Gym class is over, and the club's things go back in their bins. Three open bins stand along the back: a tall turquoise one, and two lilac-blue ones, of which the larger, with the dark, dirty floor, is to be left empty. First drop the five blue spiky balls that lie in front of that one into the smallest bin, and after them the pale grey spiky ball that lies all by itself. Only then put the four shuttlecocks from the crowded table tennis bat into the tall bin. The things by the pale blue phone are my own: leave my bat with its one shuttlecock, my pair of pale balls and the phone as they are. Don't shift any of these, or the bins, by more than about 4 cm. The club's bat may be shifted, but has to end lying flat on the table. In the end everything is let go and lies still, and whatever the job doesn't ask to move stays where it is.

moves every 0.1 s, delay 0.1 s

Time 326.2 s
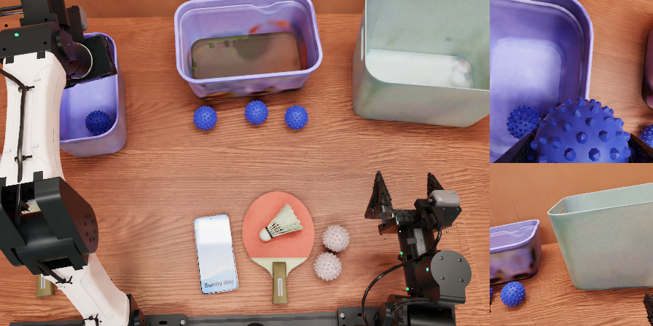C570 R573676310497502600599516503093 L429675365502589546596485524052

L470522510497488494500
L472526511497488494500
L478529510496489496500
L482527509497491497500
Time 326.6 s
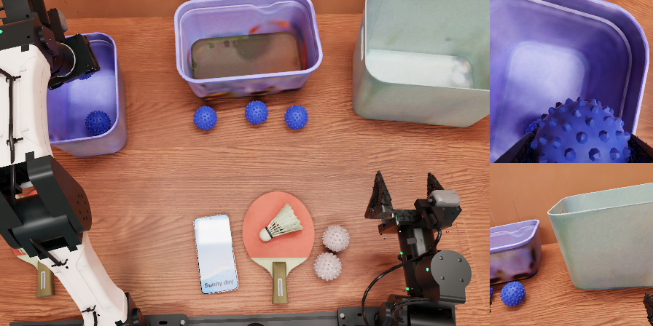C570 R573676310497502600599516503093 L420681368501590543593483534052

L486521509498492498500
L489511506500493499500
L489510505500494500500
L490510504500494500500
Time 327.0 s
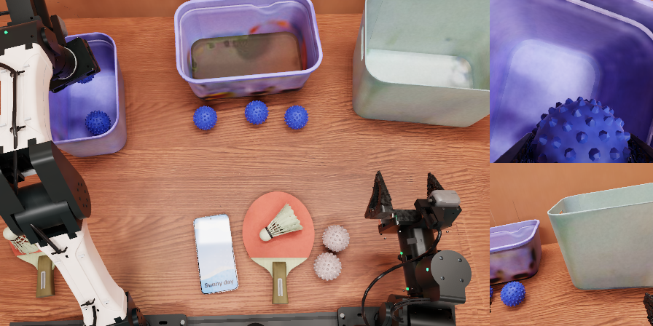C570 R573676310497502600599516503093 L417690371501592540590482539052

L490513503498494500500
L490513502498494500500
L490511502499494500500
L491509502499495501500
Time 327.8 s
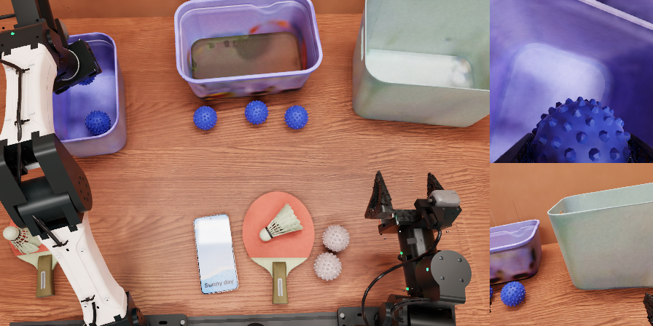C570 R573676310497502600599516503093 L416696373499593538589484543052

L493501500500496500531
L493501500500496500531
L493501500500496500517
L494503499500496500500
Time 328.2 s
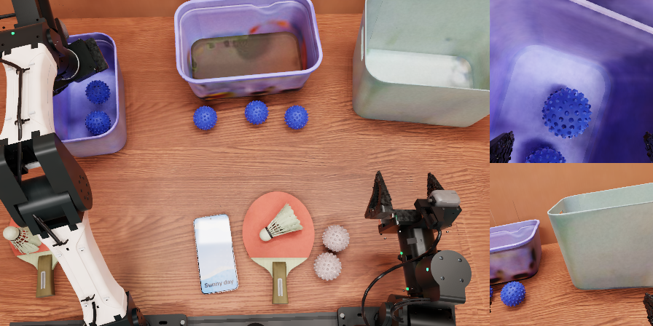C570 R573676310497502600599516503093 L415695374498592538589484543081

L495504498499497500500
L496504498
L498504498
L499503498
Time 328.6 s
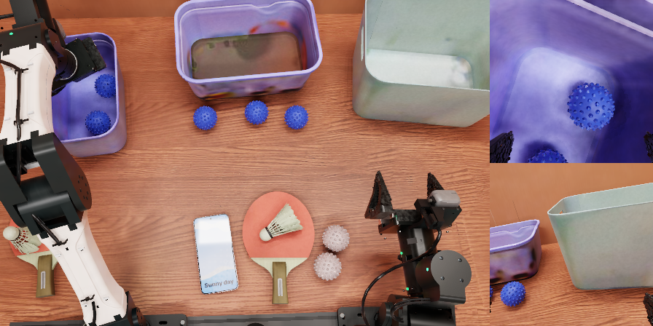C570 R573676310497502600599516503093 L414696374497592538587484546082

L500500499
hold
hold
hold
hold
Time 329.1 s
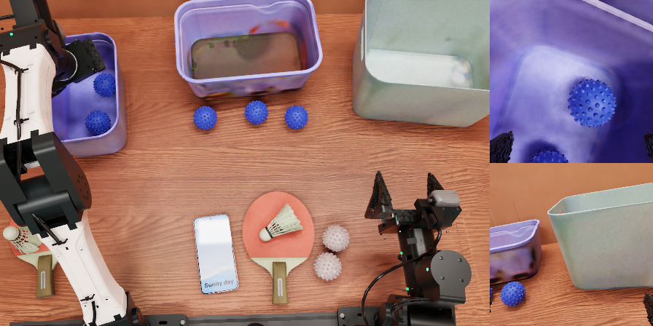C570 R573676310497502600599516503093 L414696373497593538587484546082

hold
hold
hold
hold
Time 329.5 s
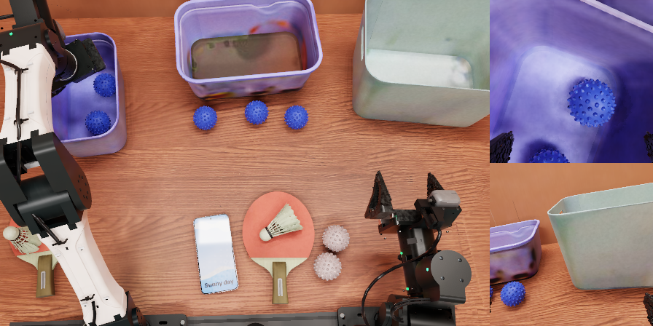C570 R573676310497502600599516503093 L414696373497593538587484546082

hold
L504485496505503501500
L508469492509506502500
L520454485513511504500
L530437482518516506500
L540441482518518508500
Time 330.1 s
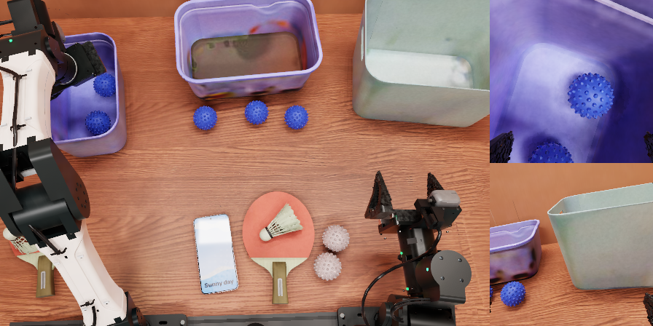C570 R573676310497502600599516503093 L415692370496590543589484542082

L546457483515519508500
L553477484511519509500
L553490483509519510500
L550494481508517511500
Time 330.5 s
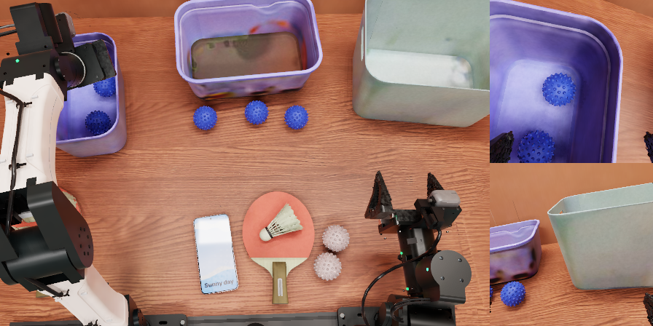C570 R573676310497502600599516503093 L426679366496581559596486525082

L548492480509516512500
L546495480510515512500
L545499480510515512500
L542506479508514511500
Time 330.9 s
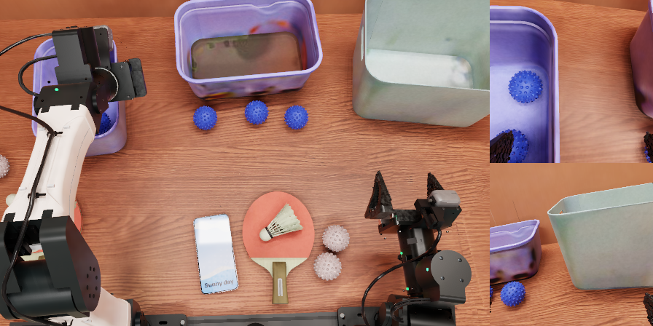C570 R573676310497502600599516503093 L441678362498574567599494509082

L541511478508514510500
L538516478508514509500
L537519477508513508500
L534523477507513507500
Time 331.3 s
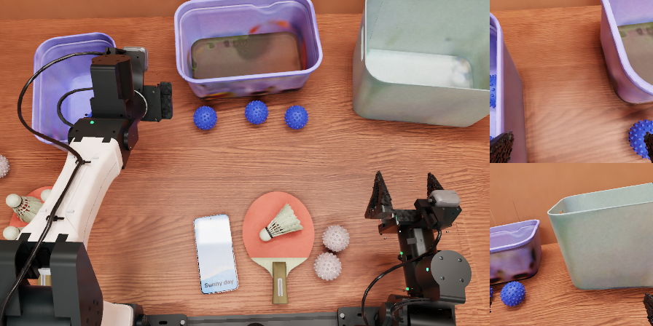C570 R573676310497502600599516503093 L452682358501568573600502497082

L532525477507513506500
L530527476507513505500
L530528476507513505500
L528527476506512504500
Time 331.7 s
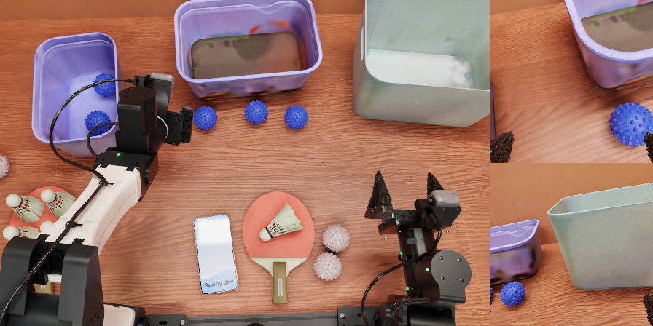C570 R573676310497502600599516503093 L462692353508560579598508484082

L525525478504511504500
L521525480502510503500
L515520485500508503500
L514519485500507503500
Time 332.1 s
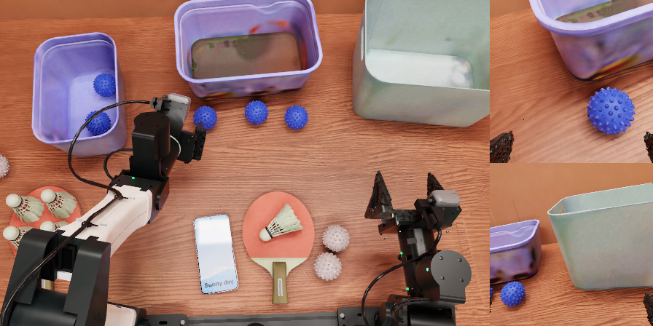C570 R573676310497502600599516503093 L468699349513555582597512477082

L514515487501507502500
L515517485501507502500
L513517486500506502500
L513515486500506502500
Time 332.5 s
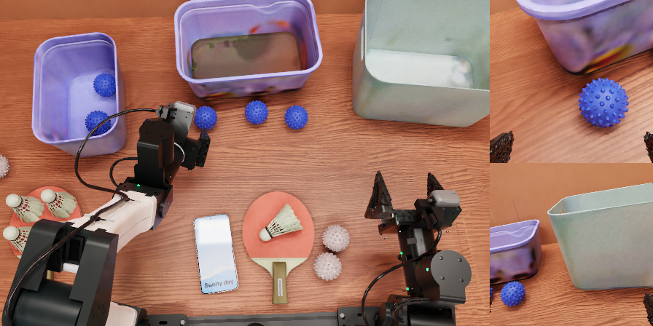C570 R573676310497502600599516503093 L470702347515553583596513474082

L512513487500506502500
L512512487500506502500
L511513487500506501500
L510511487500505501500
